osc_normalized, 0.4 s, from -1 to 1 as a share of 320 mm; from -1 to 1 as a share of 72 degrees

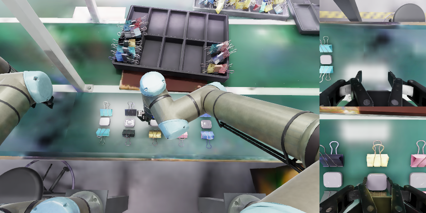R 358 47 27, 0 0 -100, 1 -100 0, 48. L 376 487 142, 0 0 -100, 0 100 0, 65. Camera 81 18 777, 43 1 -90, 2 -100 0

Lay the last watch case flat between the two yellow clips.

[0.001, 0.002, -0.014, 0.000, 0.000, 0.000, 0.82, 0.000, 0.000, 0.000, 0.000, 0.000, 0.000, -0.50]
